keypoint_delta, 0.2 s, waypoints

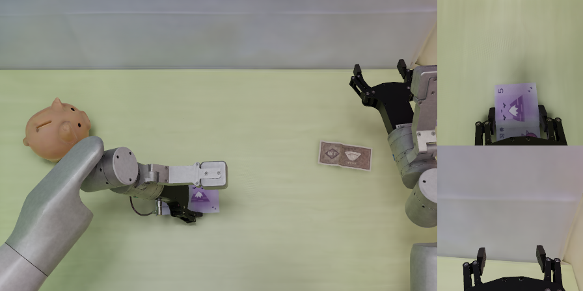R 281 849 404, -13 28 95, 99 1 13, 71. L -47 1012 217, 50 87 3, 5 1 -100, 62. Camera 1027, 0 95 30, 100 0 0

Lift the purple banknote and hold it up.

L500500500500500505500500496
